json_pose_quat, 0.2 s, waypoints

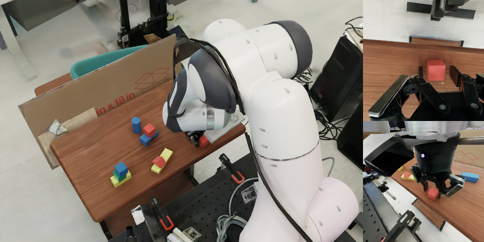R 467 -107 24, 1 -1 -100, -14 99 -1, 55. Camera -125 345 1146, 50 -31 -81, -53 -85 0
{"arm": {"position": [0.467, -0.107, 0.024], "rotation": [0.003, -0.072, 0.997, -0.003], "gripper": 0.055}}

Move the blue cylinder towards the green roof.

{"arm": {"position": [0.477, -0.099, 0.075], "rotation": [0.001, -0.069, 0.998, -0.003]}}
